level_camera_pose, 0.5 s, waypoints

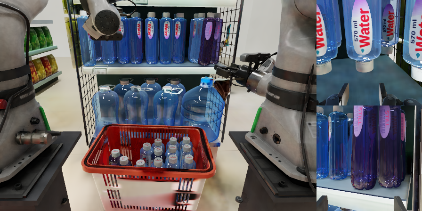R 287 177 873, -42 -11 90, 91 0 42, 89. L -232 -46 943, -25 -14 96, -97 -2 -26, 46. Camera 735, 0 39 92, 100 -1 0
R572544468458489590591500542089 L442489486475486596403498474046

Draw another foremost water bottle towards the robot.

R572544468458490590591500542089 L438492501474488596404500473045
